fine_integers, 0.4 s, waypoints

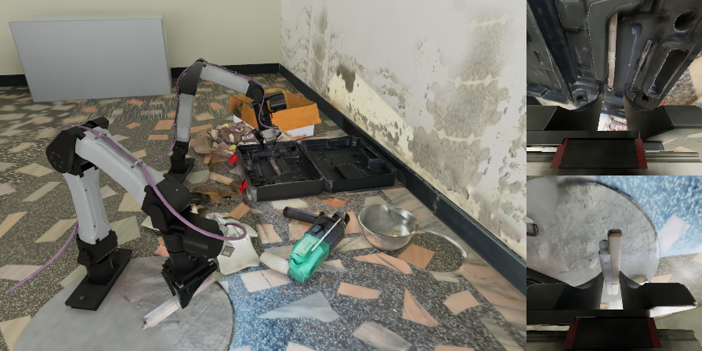R 266 -410 95, 13 9 -99, 73 -68 3, 31. L 367 397 117, 25 -7 -96, -89 -40 -21, 43. Camera 523 -958 729, -12 87 -48, 99 13 0
26640,-41048,9523,-28365,-12463,-2375,3069,36654,39720,11677,-25303,16771,-3885,4307

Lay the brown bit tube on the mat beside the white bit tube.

26906,-43219,8102,-28902,-12174,-661,0,37763,42125,11153,-24612,17183,-2426,4256
